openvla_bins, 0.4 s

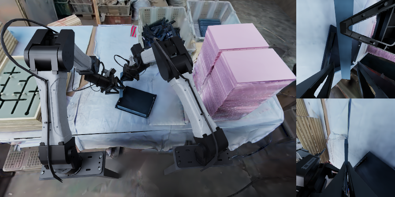R -149 -114 847, -73 38 57, 68 33 65, 5. L -157 -50 808, 68 32 66, 73 -39 -56, 54. Camera 768, 4 -51 -86

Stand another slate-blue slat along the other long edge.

129 128 127 129 128 124 0 116 124 119 128 128 128 139
